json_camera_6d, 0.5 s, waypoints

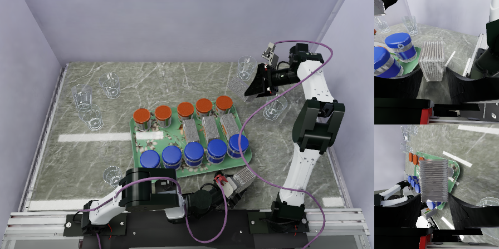R 239 -118 1003, -81 10 58, 58 2 81, 69. L 181 207 944, 83 -46 31, 56 72 -42, 61. Camera 962, 2 -51 -86
{"right": {"position": [0.239, -0.118, 1.003], "rotation": [-0.066, -0.995, 0.077, 0.581, 0.025, 0.813], "gripper": 0.069}, "left": {"position": [0.181, 0.207, 0.944], "rotation": [0.030, -0.521, -0.853, 0.556, 0.718, -0.419], "gripper": 0.061}}

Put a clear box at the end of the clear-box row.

{"right": {"position": [0.239, -0.112, 0.993], "rotation": [-0.045, -0.993, 0.109, 0.517, 0.070, 0.853], "gripper": 0.027}, "left": {"position": [0.181, 0.207, 0.943], "rotation": [0.030, -0.520, -0.853, 0.554, 0.719, -0.419], "gripper": 0.000}}
